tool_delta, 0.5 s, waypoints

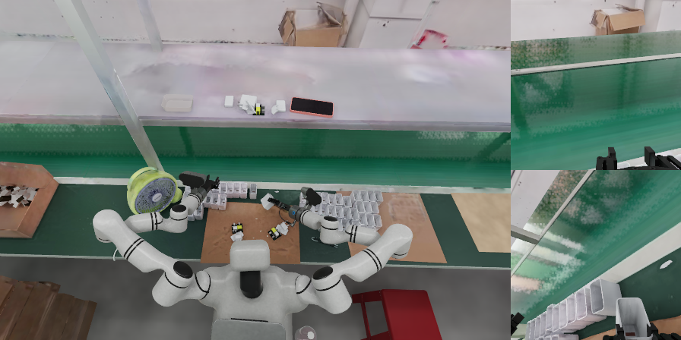R 90 1062 544, -55 58 60, 66 74 -11, 30. L -181 1014 636, 20 55 81, 97 0 -24, 39. Camera 1146, 1 83 56, 100 -1 0

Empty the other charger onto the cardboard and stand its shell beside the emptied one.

R526492532480519467470 L500500500500500500499
